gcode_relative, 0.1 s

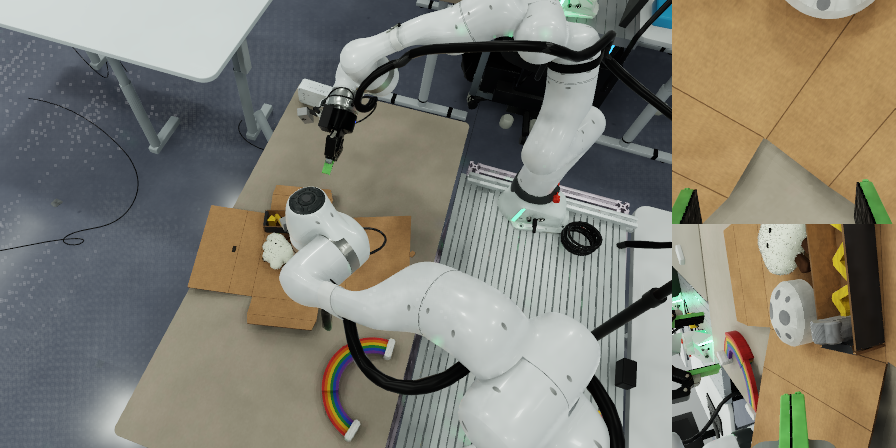R 581 -162 140, 1 88 -47, -1 -47 -88, 0. L 498 139 111, -1 0 -100, -67 -74 1, 80. Camera 305 570 1169, 16 -48 -86, -95 -32 0

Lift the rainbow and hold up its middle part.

T2 G91 G1 X-6.7 Y11.4 Z0.4 A0.0 B0.0 C-4.0 S79.5
